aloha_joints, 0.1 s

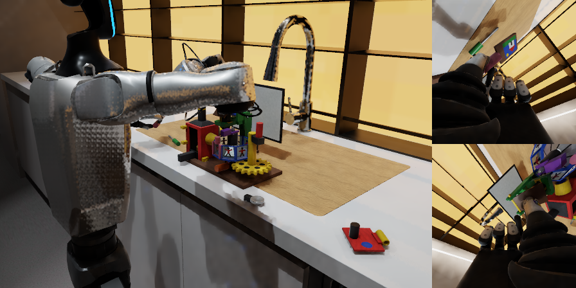R joints -86 -61 82 -42 -52 45 33, 335 -13 212, 69 0 -73, -51 -70 -49, 25, tips -6 -76 142, -5 -116 143, 3 -82 91, 19 -84 92, 32 -91 85. L joints -40 97 -90 -11 36 31 50, 316 274 70, 68 7 -73, 65 -52 56, 14, tips -1 88 136, -1 118 138, 6 89 85, 19 95 85, 32 100 78. Camera -221 -670 378, 60 73 -33, 77 -64 0
[-0.699, 1.700, -1.567, -0.189, 0.624, 0.542, 0.879, 0.17, -0.001, 0.088, 0.136, -0.001, 0.118, 0.138, 0.006, 0.089, 0.085, 0.019, 0.095, 0.085, 0.032, 0.100, 0.078, -1.507, -1.073, 1.428, -0.728, -0.905, 0.792, 0.581, 0.31, -0.006, -0.076, 0.142, -0.005, -0.116, 0.143, 0.003, -0.082, 0.091, 0.019, -0.084, 0.092, 0.032, -0.091, 0.085]

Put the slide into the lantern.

[-0.651, 1.609, -1.532, -0.187, 0.434, 0.647, 1.018, 0.00, -0.001, 0.088, 0.136, -0.001, 0.118, 0.138, 0.006, 0.089, 0.085, 0.019, 0.095, 0.084, 0.032, 0.100, 0.078, -1.507, -1.073, 1.428, -0.728, -0.905, 0.792, 0.581, 0.35, -0.006, -0.076, 0.142, -0.004, -0.115, 0.143, 0.003, -0.082, 0.091, 0.019, -0.084, 0.092, 0.032, -0.091, 0.085]
